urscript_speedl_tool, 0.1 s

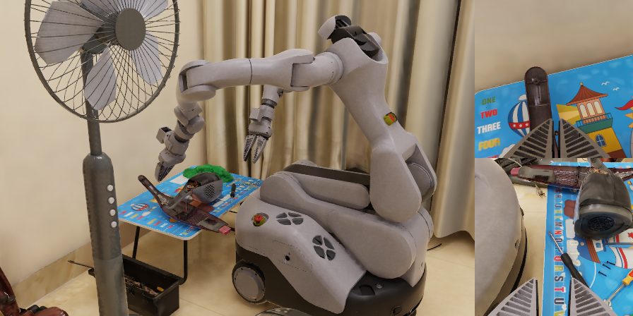R 54 732 1994, -31 79 -53, -86 0 51, 34. L -307 752 1834, -43 82 38, 69 2 73, 5. Camera 875, 0 34 94, 100 0 0

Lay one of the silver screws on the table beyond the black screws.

speedl(in_tool([0.000, 0.000, 0.000, 0.00, 0.00, 0.00]), a=5) # right
rq_move(179) # right
speedl(in_tool([0.011, 0.114, 0.045, -0.36, 0.01, 0.56]), a=5) # left
rq_move(253) # left
